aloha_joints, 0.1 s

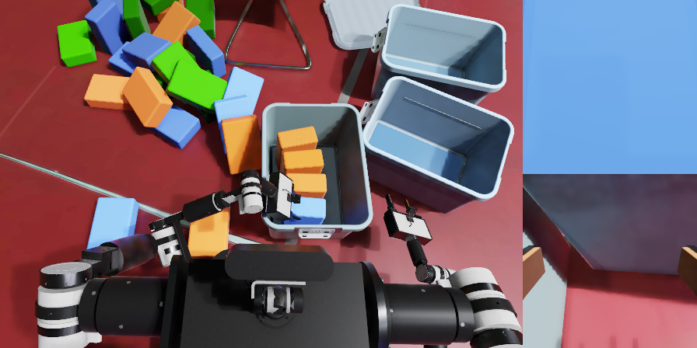R joints 68 -79 -76 -116 33 28 2, 404 -456 196, 93 3 -36, -10 -93 -35, 74. L joints -115 -106 158 -95 -29 83 15, 363 -95 208, -3 -57 -82, -100 7 -1, 68. Camera -44 30 1406, 41 1 -91, 3 -100 0
[-2.002, -1.843, 2.765, -1.655, -0.501, 1.453, 0.264, 0.92, 1.182, -1.387, -1.331, -2.021, 0.582, 0.491, 0.036, 1.00]

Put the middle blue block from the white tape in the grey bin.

[-1.986, -1.857, 2.746, -1.651, -0.492, 1.468, 0.280, 1.00, 1.182, -1.387, -1.331, -2.021, 0.582, 0.491, 0.036, 1.00]
